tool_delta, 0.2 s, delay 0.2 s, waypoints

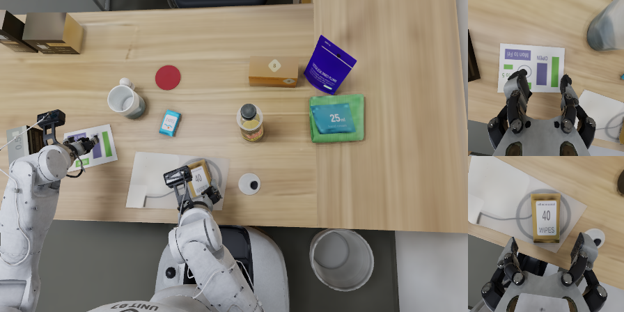R -193 854 22, -18 86 47, 94 0 35, 110. L -568 858 180, -12 88 45, 97 0 25, 60. Camera 936, -10 98 15, 99 10 0

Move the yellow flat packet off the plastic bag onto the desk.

R501500500499501500499 L489521522500499500501
